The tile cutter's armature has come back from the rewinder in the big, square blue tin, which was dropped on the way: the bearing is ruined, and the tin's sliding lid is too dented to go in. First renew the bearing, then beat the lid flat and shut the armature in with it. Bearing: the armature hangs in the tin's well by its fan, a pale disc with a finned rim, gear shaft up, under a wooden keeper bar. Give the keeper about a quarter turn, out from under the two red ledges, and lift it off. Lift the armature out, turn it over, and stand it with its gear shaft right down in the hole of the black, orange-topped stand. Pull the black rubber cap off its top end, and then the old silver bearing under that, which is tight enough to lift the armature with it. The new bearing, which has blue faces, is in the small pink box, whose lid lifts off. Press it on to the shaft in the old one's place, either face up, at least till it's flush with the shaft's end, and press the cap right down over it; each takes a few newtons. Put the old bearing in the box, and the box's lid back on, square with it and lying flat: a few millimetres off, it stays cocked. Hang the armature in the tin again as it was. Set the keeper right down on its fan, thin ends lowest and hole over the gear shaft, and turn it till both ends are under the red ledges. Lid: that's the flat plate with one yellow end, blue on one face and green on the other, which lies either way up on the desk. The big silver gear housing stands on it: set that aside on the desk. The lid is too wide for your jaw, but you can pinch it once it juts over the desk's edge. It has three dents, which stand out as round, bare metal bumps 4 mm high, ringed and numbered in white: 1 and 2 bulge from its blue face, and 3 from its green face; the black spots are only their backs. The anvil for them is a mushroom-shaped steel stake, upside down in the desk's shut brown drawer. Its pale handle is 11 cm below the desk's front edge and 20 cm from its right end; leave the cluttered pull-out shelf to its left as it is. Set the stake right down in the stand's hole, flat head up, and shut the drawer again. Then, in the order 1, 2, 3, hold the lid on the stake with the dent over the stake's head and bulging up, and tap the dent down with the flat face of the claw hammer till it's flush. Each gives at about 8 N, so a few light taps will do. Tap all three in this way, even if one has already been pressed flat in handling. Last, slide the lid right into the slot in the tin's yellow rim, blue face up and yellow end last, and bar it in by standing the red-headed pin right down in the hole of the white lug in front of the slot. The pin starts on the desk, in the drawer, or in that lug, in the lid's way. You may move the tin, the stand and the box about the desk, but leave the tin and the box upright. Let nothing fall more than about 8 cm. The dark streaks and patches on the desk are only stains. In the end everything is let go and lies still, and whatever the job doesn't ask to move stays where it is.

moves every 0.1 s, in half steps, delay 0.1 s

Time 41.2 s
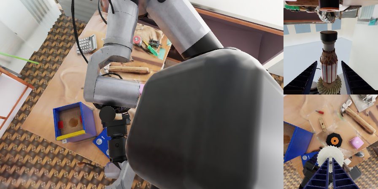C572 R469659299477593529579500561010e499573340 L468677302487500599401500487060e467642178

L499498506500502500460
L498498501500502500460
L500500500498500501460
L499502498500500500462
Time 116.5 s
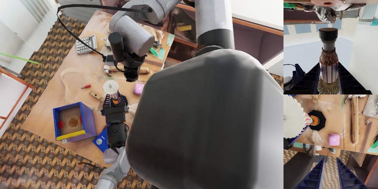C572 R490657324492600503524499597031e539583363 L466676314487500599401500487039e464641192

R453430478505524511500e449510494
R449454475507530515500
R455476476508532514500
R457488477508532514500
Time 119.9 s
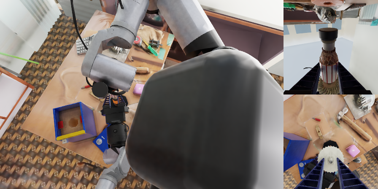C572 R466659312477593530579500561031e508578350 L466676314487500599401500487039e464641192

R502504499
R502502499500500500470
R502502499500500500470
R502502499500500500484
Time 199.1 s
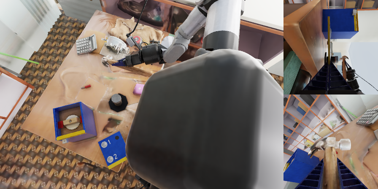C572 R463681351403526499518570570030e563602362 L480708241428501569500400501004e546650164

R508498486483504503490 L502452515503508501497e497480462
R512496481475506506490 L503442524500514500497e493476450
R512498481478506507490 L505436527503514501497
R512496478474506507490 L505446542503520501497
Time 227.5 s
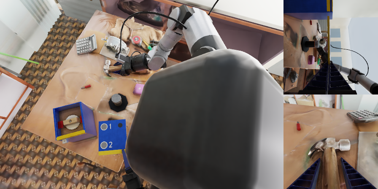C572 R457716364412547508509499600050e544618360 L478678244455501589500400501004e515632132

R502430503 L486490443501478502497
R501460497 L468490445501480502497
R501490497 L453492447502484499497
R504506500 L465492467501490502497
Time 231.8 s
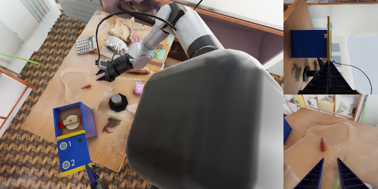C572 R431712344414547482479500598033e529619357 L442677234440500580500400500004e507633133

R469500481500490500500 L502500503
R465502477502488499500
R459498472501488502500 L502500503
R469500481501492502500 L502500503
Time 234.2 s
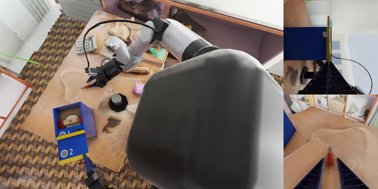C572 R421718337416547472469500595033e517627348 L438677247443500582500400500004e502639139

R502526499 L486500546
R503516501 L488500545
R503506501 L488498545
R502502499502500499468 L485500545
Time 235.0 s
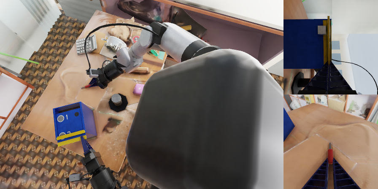C572 R422719337417548473469500595012e517627347 L434677262443500582500400500004e501649150

R496472493498498501489e516486518
R498480497
R499482498
R499484498
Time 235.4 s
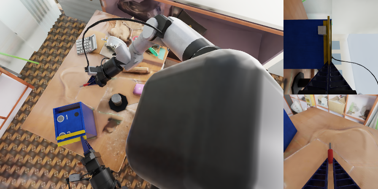C572 R422715337417547472468501595012e519624351 L434677262443500582500400500004e501649150

R496484498
R496484498
R497484499
R497490499
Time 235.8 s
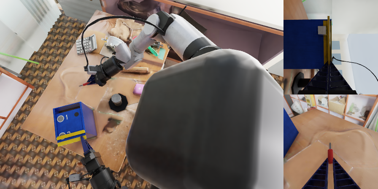C572 R422712337417547472468501595012e520622352 L434677262443500582500400500004e501649150

R496494498
R498496497
R497496499
hold
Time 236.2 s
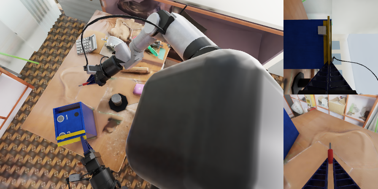C572 R422712336417547471468501595012e521621353 L434677262443500582500400500004e501649150

hold
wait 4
R500474488505498490490 L500500500500500500514
R500446477511496479490 L500500500500500500509
R490428466507494481490 L501500502500502500505
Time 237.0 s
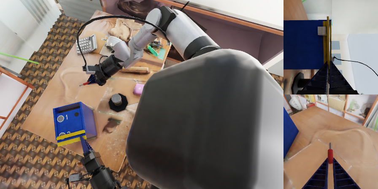C572 R422707336421556474467499595012e520615354 L434677262443500582501400500014e500648149

R493432462507492481490 L487502475
R499438468508492479490 L471504450
R498436471510492478490 L463504441
R499436475512492478490 L483504468498500501487
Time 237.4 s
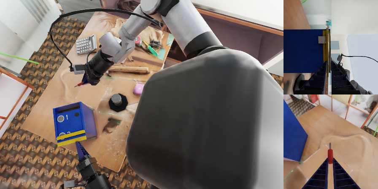C572 R421694329432568473463500593012e515597356 L428676254443499582500400499013e497644146

R499434475514492477490e492444491 L497504492498500501487
R502442473508492476490 L504502502
R503430463505492471490 L502504511
R492416458507490474490 L499504522
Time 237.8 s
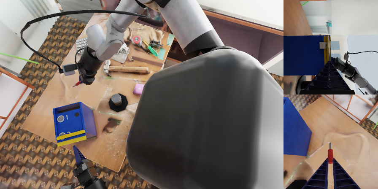C572 R422680324449583478458499591012e509584352 L428677254443499582501400500000e495643146

R488426470509492480490e480484484 L494502525
R493436474509494480490e476490480 L494500525
R492434472508496479490 L492500524
R490434473509494480490 L492500524
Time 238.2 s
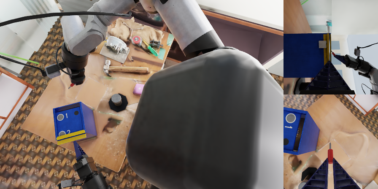C572 R422669319463591481455500589012e505579348 L427677258444500583501400500000e494646148

R492460486523454500490 L492500521
R493488497533414515490 L496500519
R501502497535402518490 L496500509
R502502499535402518490 L498502504
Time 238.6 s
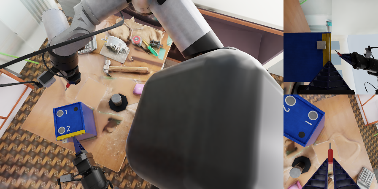C572 R421664317467593483413477542012e503577345 L426677262443500582501400500000e494646149

R502502499531410516490 L507500474499500498540
R501502497528416515490 L515500446500500500540
R499502498519442512490 L514504447500500500529
R501502497522434512490 L511506479499502498509
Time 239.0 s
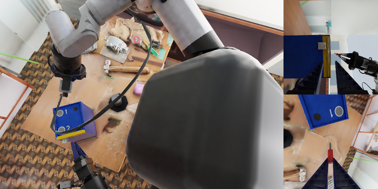C572 R421664317467593482407465491012e505578347 L427677254443499582501400500039e495644147

R500500500532410518490 L506502499
R500502500535404518490
R500502500535402518490
R500500500533404519490
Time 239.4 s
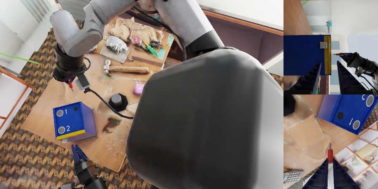C572 R421664317467593483445467424012e507579349 L427677253444500583501400500040e495643145

R500500500533404519490
R500502500535402518490
R500502500533404519490
R496496472517440513490
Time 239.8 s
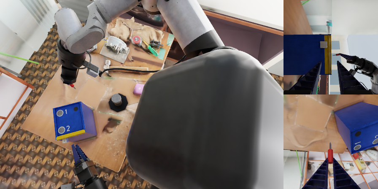C572 R421664316467593483518488402012e508581351 L428677253444500583501400500040e495643145

R494494442504472507490
R493490424501478506490
R493492448500484504490
R493492448500484504490e485512491
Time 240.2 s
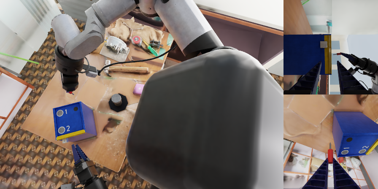C572 R420662304466592479535492407012e505583349 L428677253444500583501400500040e495643145

R493492436500482504490
R494494423500480504490
R495496451500486504490
R495492451500486504490
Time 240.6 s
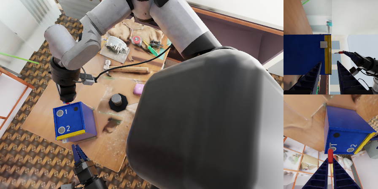C572 R419661293466591475546493411012e501584346 L428677253444500583501400500040e495643145

R494492438501482506490
R493490424501478506490
R494494449500486504490
R493498450500486504490
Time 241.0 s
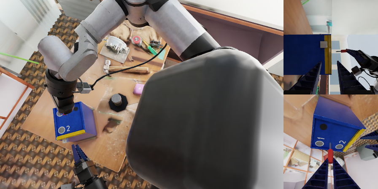C572 R418660280467590472557496418012e496584341 L428677253444500583501400500040e495643145

R492502439500482504490
R493500429499482506490
R494500452500488504490
R494504461500490504490
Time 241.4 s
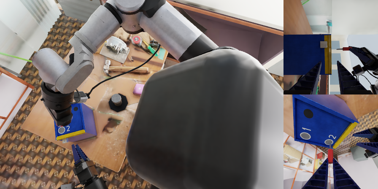C572 R418661269468589468566497425012e493586336 L428677253444500583501400500040e495643145

R493508462500490504490
R497510464501490502490
R496510474501492502490
R496506479
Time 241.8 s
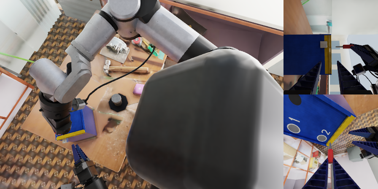C572 R417662261468589467571499430012e490587332 L428677253444500583501400500040e495643145

R497506480498496501490
R498504485
R497504488500498500490
R498504485500496500490
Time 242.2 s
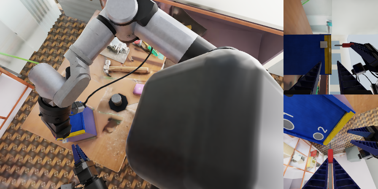C572 R416663259468588466573499431012e489588331 L428677253444500583501400500040e495643145

R498504485
R498504489501498502490
R499502494
hold
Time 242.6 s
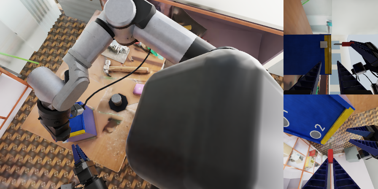C572 R416663257468588466574500433012e488589329 L428677253444500583501400500040e495643145

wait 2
R501512497
R501522494
R503524498
R503520501
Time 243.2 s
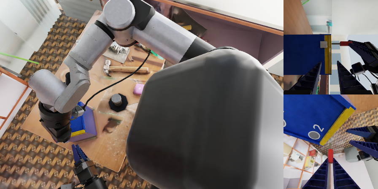C572 R416667256468588466574501433012e487590329 L428677253444500583501400500040e495643145

R500514500
R500512500
R499512503
R499512503
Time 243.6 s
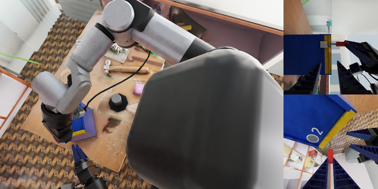C572 R416669256468588466574501433012e487591328 L428677253444500583501400500040e495643145

R500516500
R500518500
R500518500
R500516500
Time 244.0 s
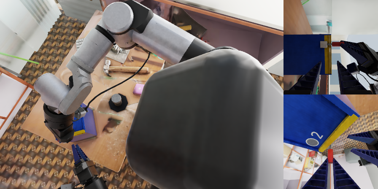C572 R416671256468588466574501433012e487592328 L428677253444500583501400500040e495643145

R500516500
R500516500
R500512500
R500506500
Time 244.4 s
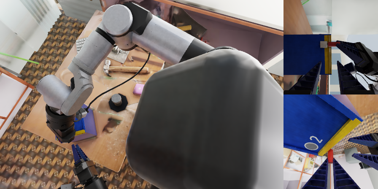C572 R416674256468588466574501433012e487594328 L428677253444500583501400500040e495643145

hold
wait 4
R500502500500500500529
R500502500500500500529
R500500500500500500521
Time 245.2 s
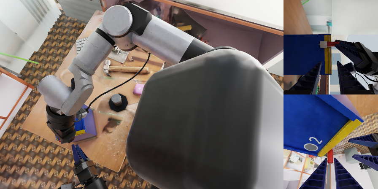C572 R416674256468588466574500433036e487594328 L428677253444500583501400500040e495643145

hold
hold
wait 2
R500474500 L507500470
R501448502 L515500441
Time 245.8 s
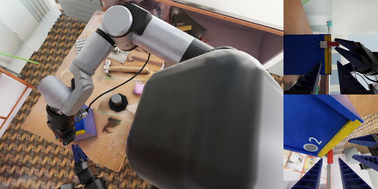C572 R417674256469589466574500433039e487593328 L428676252444499583501400500040e495641144

R497440499 L517504437
R500444507 L511504469
R503448512 L505502492
R500458512
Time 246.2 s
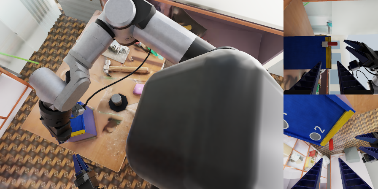C572 R416662258468589466574501432039e488588330 L430677244444500583501400501040e496637139

R502468511
R504472514
R503474512
R503480508
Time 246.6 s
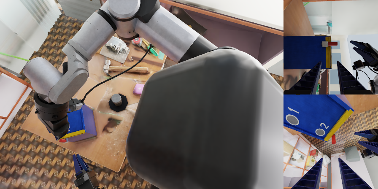C572 R417657261468588466574501433039e490585332 L430677244444500583501400501040e496637139

R501482506
R501484506
R501486506
R501486506
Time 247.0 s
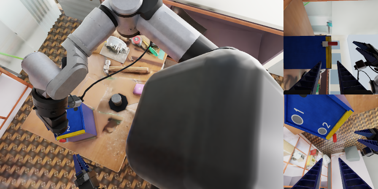C572 R417654263468588466574501433039e491584334 L430677244444500583501400500040e496637139

R502486503
R501490502
R502494499
R502496499
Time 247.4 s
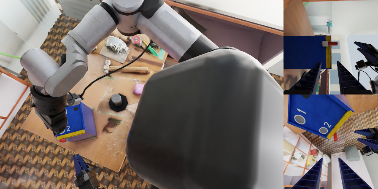C572 R417653264468588466574501433039e492583334 L430677244444500583501400500040e496637139

R502496499
hold
hold
hold
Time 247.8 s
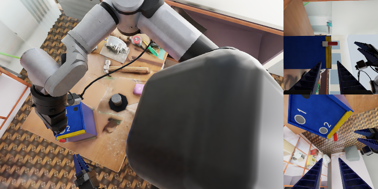C572 R417652264468588466574501433039e492583334 L430677244444500583501400500040e496637139

hold
hold
hold
hold
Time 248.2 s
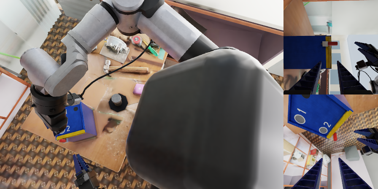C572 R417652264468588466574501433039e492583334 L430677244444500583501400500040e496637139

hold
hold
hold
hold
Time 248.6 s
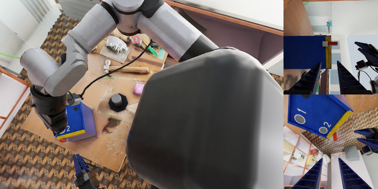C572 R417652264468588466574500433039e492583334 L430677244444500583501400500040e496637139

done
